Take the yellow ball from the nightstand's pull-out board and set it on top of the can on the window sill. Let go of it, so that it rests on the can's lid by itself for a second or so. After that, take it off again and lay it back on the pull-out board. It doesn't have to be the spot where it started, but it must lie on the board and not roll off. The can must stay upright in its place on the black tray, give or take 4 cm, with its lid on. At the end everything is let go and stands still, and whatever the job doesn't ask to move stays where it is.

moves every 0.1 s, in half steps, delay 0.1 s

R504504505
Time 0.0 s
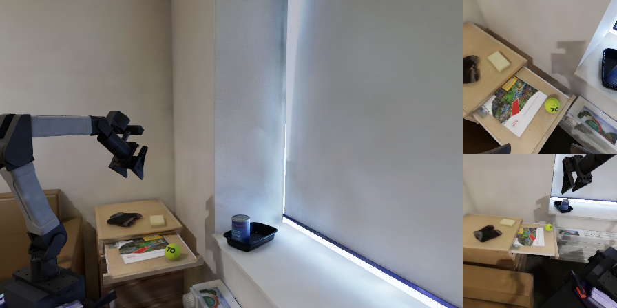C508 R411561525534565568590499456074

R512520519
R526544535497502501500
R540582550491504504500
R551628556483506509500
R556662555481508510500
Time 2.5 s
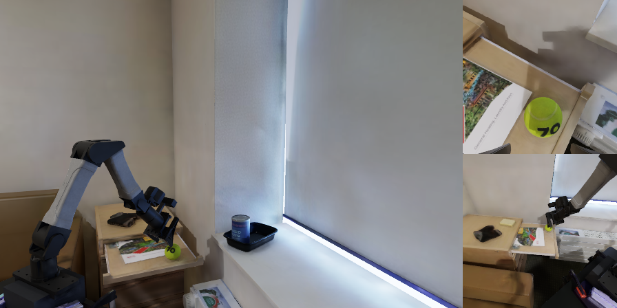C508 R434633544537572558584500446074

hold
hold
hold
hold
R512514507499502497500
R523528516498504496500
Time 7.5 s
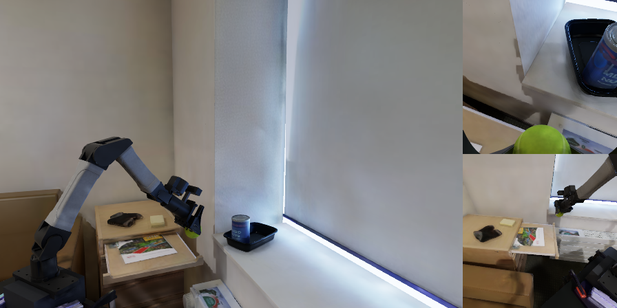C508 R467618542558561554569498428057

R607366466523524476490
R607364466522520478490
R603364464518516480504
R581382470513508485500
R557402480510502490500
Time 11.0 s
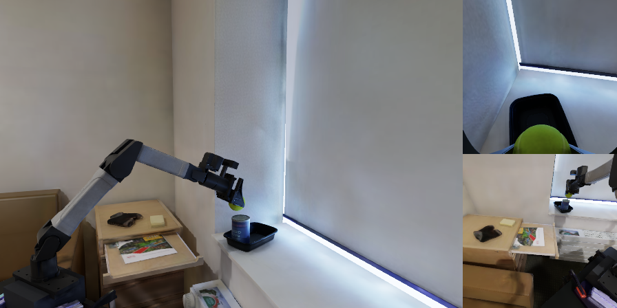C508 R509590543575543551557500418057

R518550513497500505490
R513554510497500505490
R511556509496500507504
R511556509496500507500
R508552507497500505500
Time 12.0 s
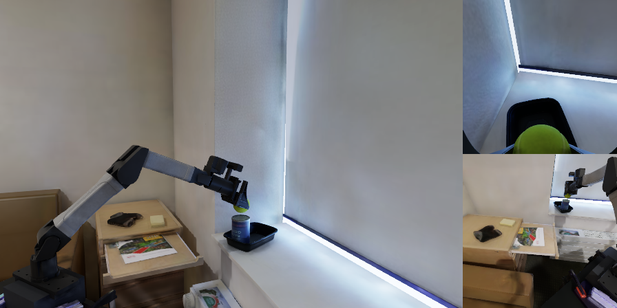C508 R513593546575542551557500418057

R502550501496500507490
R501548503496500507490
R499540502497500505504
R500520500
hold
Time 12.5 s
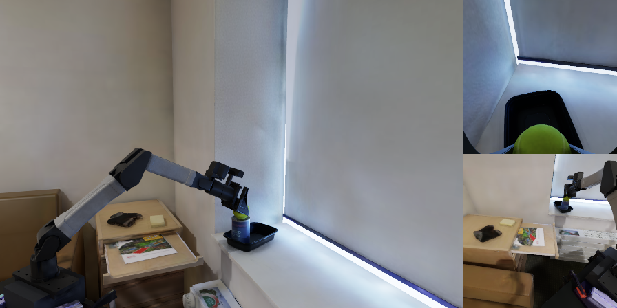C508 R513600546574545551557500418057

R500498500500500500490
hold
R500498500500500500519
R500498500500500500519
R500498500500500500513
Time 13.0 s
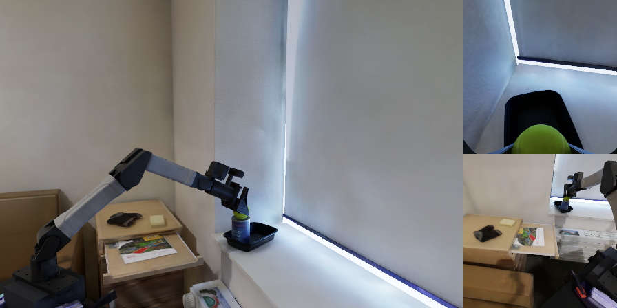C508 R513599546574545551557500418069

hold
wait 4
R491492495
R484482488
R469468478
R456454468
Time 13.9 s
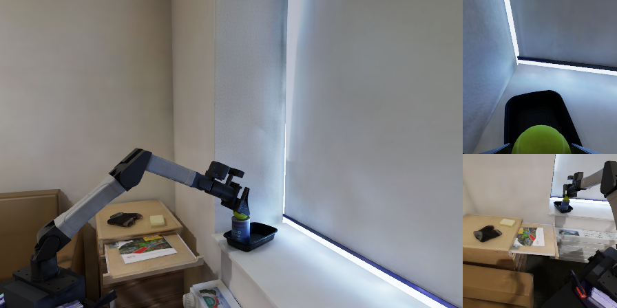C508 R513600545573546550557500418074

R458432469
R464418475506500494500
R475432483506500494500
R482458487
R485480489
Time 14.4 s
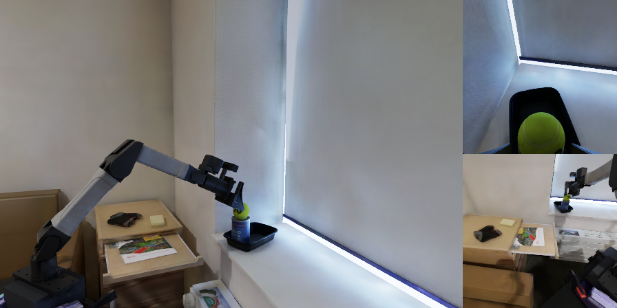C508 R507592542573545551557500418074

R485492489
R485488489
R487486490
R490484494
R495480497
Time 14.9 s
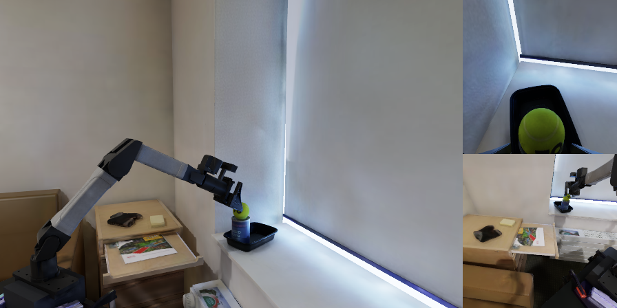C508 R506593541573546551557500418074

R498484499
R500492500
hold
R500508500
R500508500
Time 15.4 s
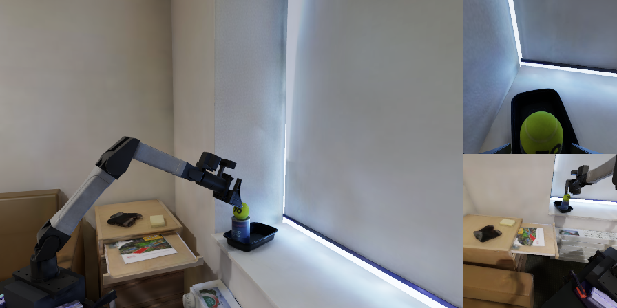C508 R506590541573545551557500418074

R498506499
R500506500
R500506500
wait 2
R509512505
R517520510
R527528518
R533536523
R533542523
R527542518
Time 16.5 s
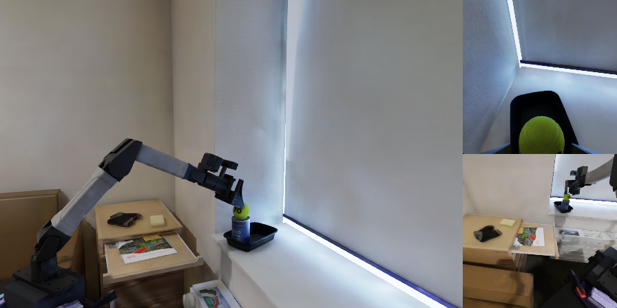C508 R508591542574544551557500418074

R523534516
R522528515
R522528515
R522532515
R516534512
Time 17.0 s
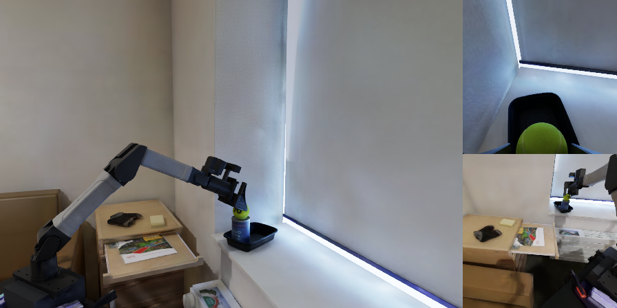C508 R511594545574543551557500418074

R515534511
R515532511
R515526511
R511524509
R509524508
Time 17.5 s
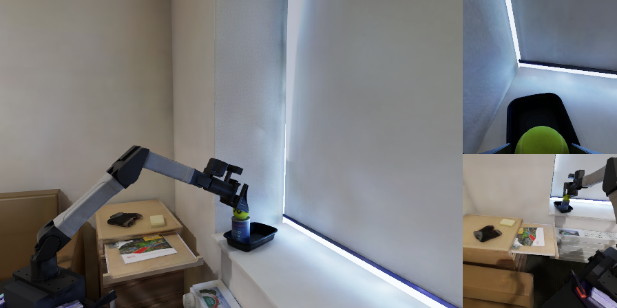C508 R512596545574544551557500418074

R509524505
R509524505
R508524507
R505524503
R503514502
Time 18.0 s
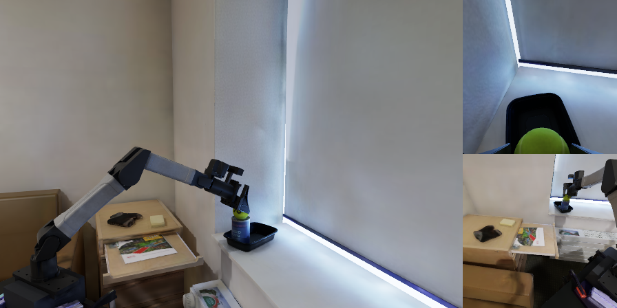C508 R513598546573545551557500418074

R502504501
R503494502
R502494501
R502496501
hold
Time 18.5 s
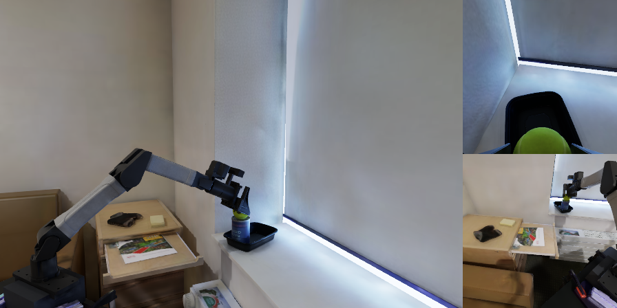C508 R513599546573545551557500418074

hold
R500502500498500499476
R500502500498500499476
R500502500498502499489
R501500498500502500493
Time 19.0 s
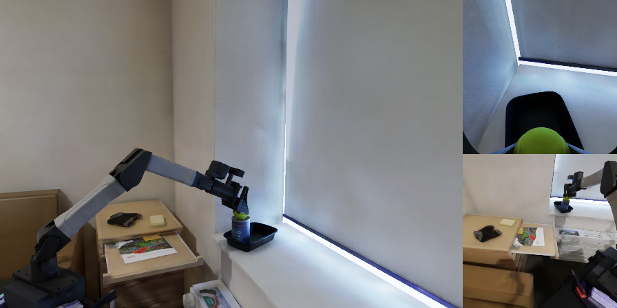C508 R513599546573545551557500418057

R501500498500500500493
R501502498500500500493
R500488500
R498474499
R496450500
R494428503
R475406507502498497490
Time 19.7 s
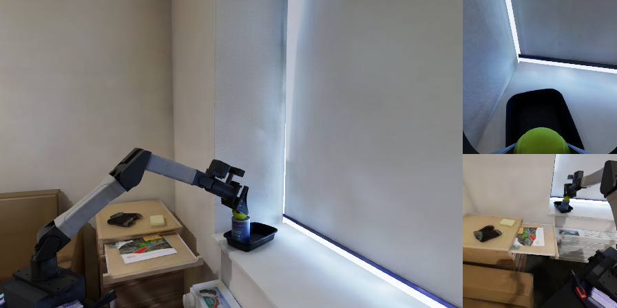C508 R512599546572548550557500418057

R457386510504498493490
R434390515504496493490
R413392520505492491504
R404416519503492495500
R405456513498492499500
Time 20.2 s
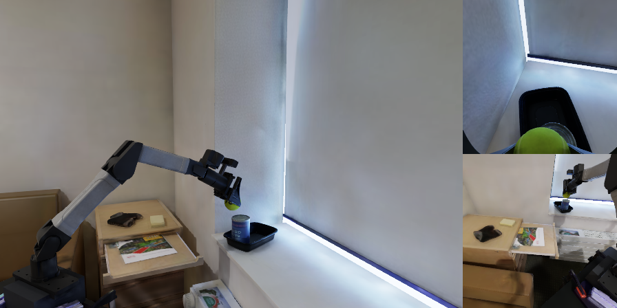C508 R503589548569550552560500420057

R408486508496492502490
R408500503495492504490
R411502503495490504504
R412498505496488502500
R414494506497488501500
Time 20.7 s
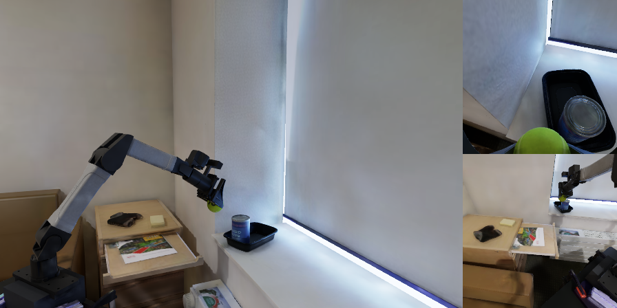C508 R485595550562557554566499425057

R415500507496486502490
R418508507496486502490
R420512507496486502504
R421520506495484504500
R423522507495484504500
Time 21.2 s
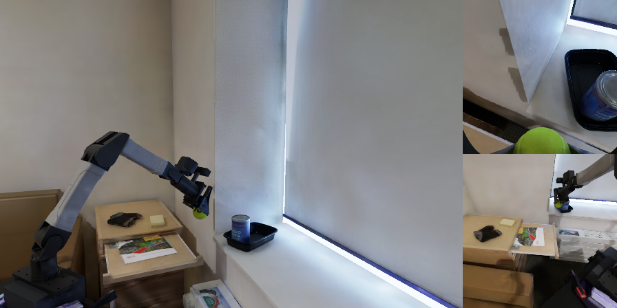C508 R469605552553565555572499431057

R425522506496482502490
R428526505496482502490
R431532504496482502504
R433538505496484502500
R436548503495484504500
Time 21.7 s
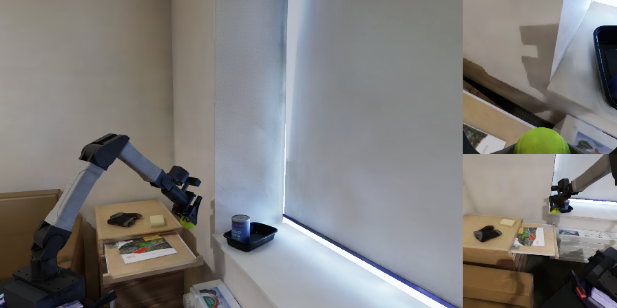C508 R458614554546569556578499437057

R437562501493486505490
R438576499492486507490
R439594493492488507504
R440604489490490506500
R445598487490492506500
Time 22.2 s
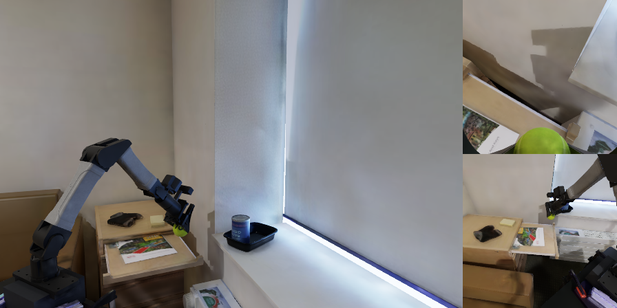C508 R448627556541570559582500443057

R452586487492494507490
R463570488495496504490
R471558486496498502504
R471548486495498504500
R474544485495500504500
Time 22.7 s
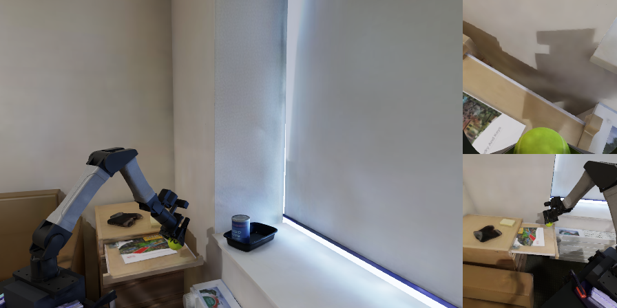C508 R444639557539571559584500445057

R476538486496500502490
R478534485
R479532484494500503504
R479532484494500503500
R483530486
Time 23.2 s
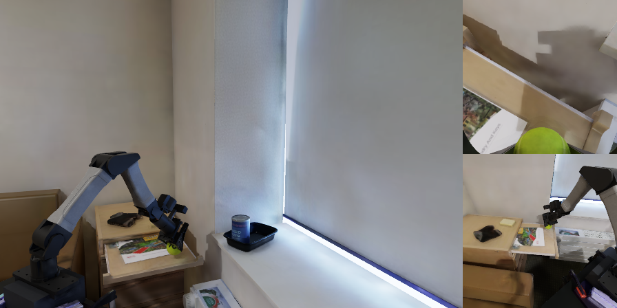C508 R443644557538571559584500446057

R484526488497500501490
R485520489
R485514489497502501504
R485512487
R485510487
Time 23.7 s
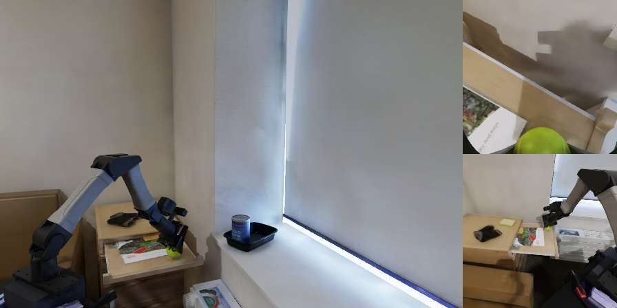C508 R443647557538571559584500446057

R485510487496500502490
R485510487
R488508489496500502504
R492504493
R494502494
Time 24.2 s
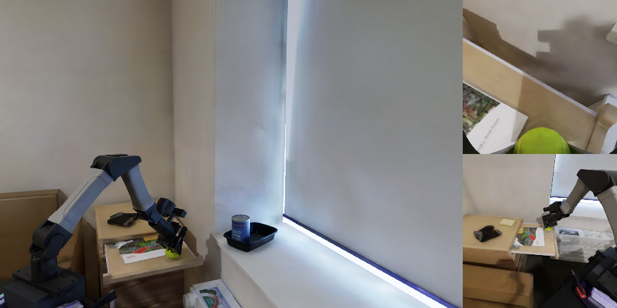C508 R441648556538572558584500445057

R494502494499500502490
R496502495
R496502495499500502504
R496500495
R497500498
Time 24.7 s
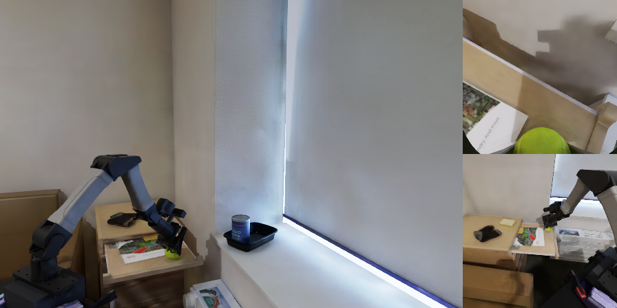C508 R441648555538572558584500445057

R497500498500500500490
hold
R498500499500500500504
hold
hold
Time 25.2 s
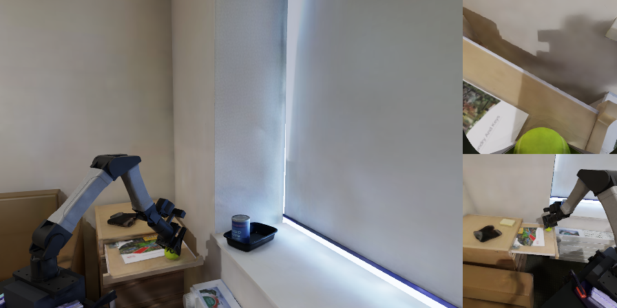C508 R441648555538572558584500445057

R500500500500500500518
R500500500500500500518
R499498502500500500511
R507490511
R509488512
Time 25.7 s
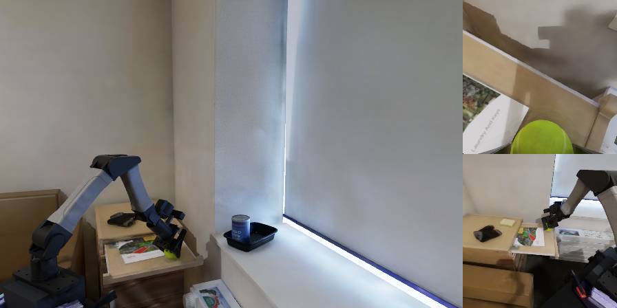C508 R439650553537574556584500445074

R509488512
R509488512
R505476503
R501466498
R493446484
R485430473
R477416459
R473410455
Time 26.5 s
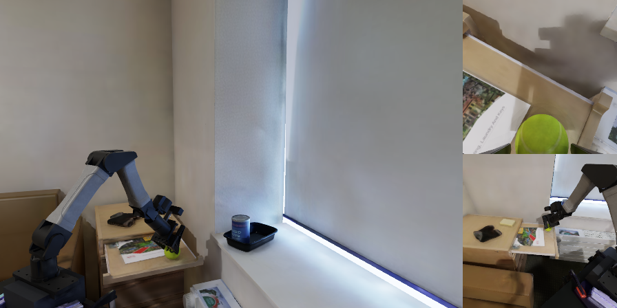C508 R438643551537573557584500445074

R475424458
R480438466
R488468477
R490490481
R492500486
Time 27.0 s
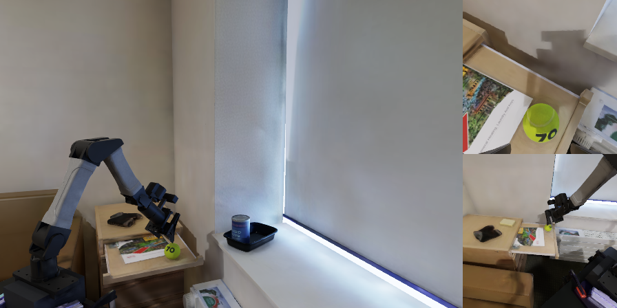C508 R435630546538572558584500445074

R492502486
R494500487
R494500487
R496498491
R499494497
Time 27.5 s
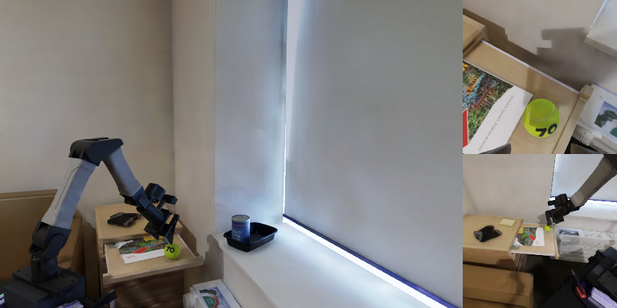C508 R434630544538573557584500445074

R502494501
hold
hold
hold
hold
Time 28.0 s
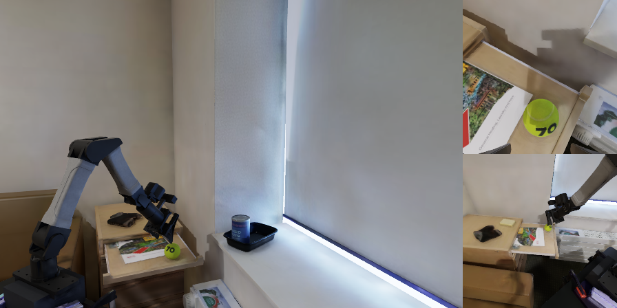C508 R434630544538572558584500445074

hold
hold
hold
hold
hold
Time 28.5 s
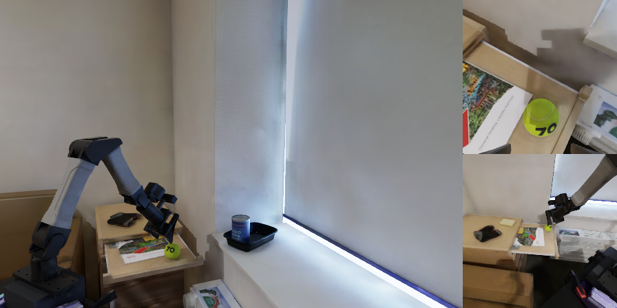C508 R434630544538573557583500445074

hold
hold
hold
hold
hold
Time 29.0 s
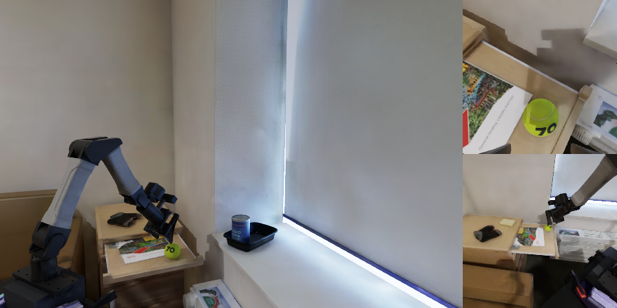C508 R434630544538573557583500445074

done
